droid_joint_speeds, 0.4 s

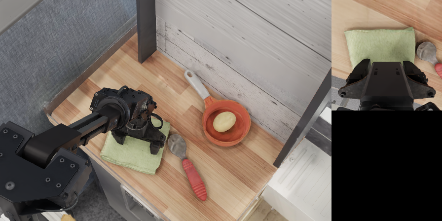R joints 14 10 37 2 42 -11, 251 64 23, -1 0 -100, 40 -91 0, 55. Camera 41 -188 837, 32 29 -90, 66 -75 0

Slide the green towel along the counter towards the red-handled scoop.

[0.00, 0.00, 0.00, 0.00, -0.01, 0.00, 0.00]
